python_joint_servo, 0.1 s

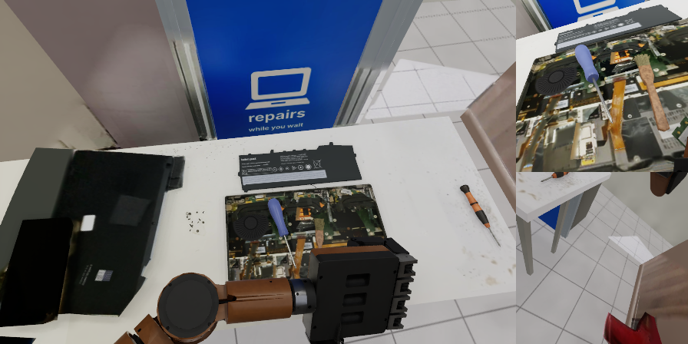R joints 85 -97 56 71 -104 -125 -45, 342 -554 165, 77 0 -63, 0 100 0, 150, tips -94 -46 167, -184 -207 115, -161 -231 111, -38 -91 42, -19 -109 35. L joints -94 -89 -71 80 -93 -43 -44, 346 22 21, 46 7 -88, 52 -83 20, 21, tips -93 83 139, -84 98 142, -61 115 140, -37 91 42, -18 109 35. Camera 271 188 587, 47 0 -89, -1 -100 0
right.servo_j([1.485, -1.696, 0.969, 1.231, -1.816, -2.181, -0.777])
right.gripper.move(0.150)
right.move_thumb(-0.094, -0.046, 0.167)
right.move_index(-0.184, -0.207, 0.115)
right.move_middle(-0.161, -0.231, 0.111)
right.move_ring(-0.038, -0.091, 0.042)
right.move_little(-0.019, -0.109, 0.035)
left.servo_j([-1.649, -1.557, -1.243, 1.397, -1.623, -0.755, -0.763])
left.gripper.move(0.021)
left.move_thumb(-0.093, 0.083, 0.139)
left.move_index(-0.084, 0.098, 0.142)
left.move_middle(-0.061, 0.115, 0.140)
left.move_ring(-0.037, 0.091, 0.042)
left.move_little(-0.018, 0.109, 0.035)

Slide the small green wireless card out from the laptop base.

right.move_index(-0.183, -0.206, 0.116)
right.move_middle(-0.160, -0.231, 0.112)
right.move_little(-0.019, -0.109, 0.034)
left.servo_j([-1.649, -1.551, -1.248, 1.398, -1.629, -0.760, -0.762])
left.gripper.move(0.020)
left.move_thumb(-0.094, 0.083, 0.139)
left.move_index(-0.083, 0.097, 0.142)
left.move_middle(-0.061, 0.115, 0.139)
left.move_little(-0.019, 0.109, 0.034)
